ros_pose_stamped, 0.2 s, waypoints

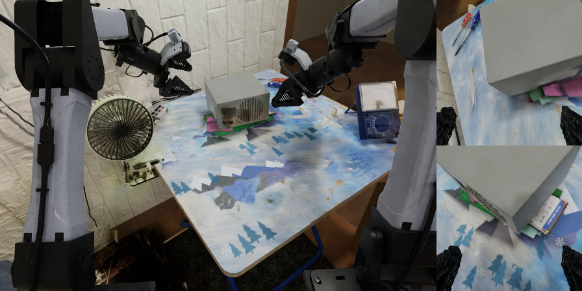R 441 -175 112, 34 61 -71, 80 -59 -13, 94. L 531 73 132, 22 -78 -59, -95 -4 -31, 94. Camera -153 12 461, 76 -1 -64, -5 -100 -4
right_pose: {position: {x: 0.4412, y: -0.1753, z: 0.1120}, orientation: {x: -0.837, y: -0.394, z: -0.309, w: 0.221}}
right_gripper: {position: 0.0940}
left_pose: {position: {x: 0.5311, y: 0.0728, z: 0.1323}, orientation: {x: 0.593, y: -0.665, z: 0.408, w: 0.200}}
left_gripper: {position: 0.0940}

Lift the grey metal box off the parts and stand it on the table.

right_pose: {position: {x: 0.4601, y: -0.1560, z: 0.1112}, orientation: {x: -0.804, y: -0.426, z: -0.347, w: 0.229}}
left_pose: {position: {x: 0.5386, y: 0.0546, z: 0.1173}, orientation: {x: 0.519, y: -0.695, z: 0.453, w: 0.208}}
